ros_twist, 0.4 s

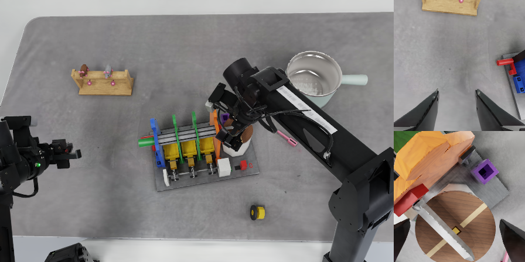R 345 -74 123, 9 15 -98, 85 -53 0, 88. L 251 332 214, 59 -9 -80, 2 -99 12, 33. Camera -1 2 866, 41 4 -91, 2 -100 -3

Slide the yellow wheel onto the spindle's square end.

right_twist: {linear: {x: -0.003, y: -0.007, z: 0.035}, angular: {x: -0.01, y: 0.00, z: -0.01}}
right_gripper: {position: 0.088}
left_twist: {linear: {x: 0.000, y: 0.000, z: 0.000}, angular: {x: 0.00, y: 0.00, z: 0.00}}
left_gripper: {position: 0.034}
